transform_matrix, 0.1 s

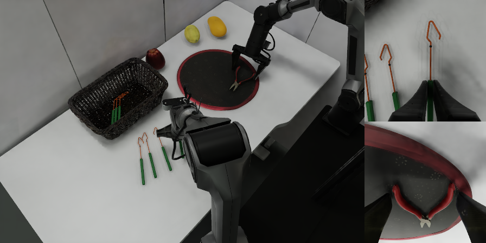R 352 -258 21, -7 34 -94, -98 -17 1, 87. L 322 118 38, 26 -19 -95, -59 -81 0, 7. Camera -14 451 839, 38 -39 -84, -71 -71 1
right matrix: 0.159 -0.985 -0.070 0.352 -0.925 -0.173 0.338 -0.258 -0.345 0.011 -0.939 0.021; gripper: 0.087
left matrix: 0.765 -0.589 0.260 0.322 -0.557 -0.808 -0.191 0.118 0.323 0.001 -0.946 0.038; gripper: 0.007

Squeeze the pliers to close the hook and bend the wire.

right gripper: 0.088
left matrix: 0.633 -0.745 0.210 0.318 -0.703 -0.667 -0.244 0.085 0.322 0.007 -0.947 0.045; gripper: 0.000
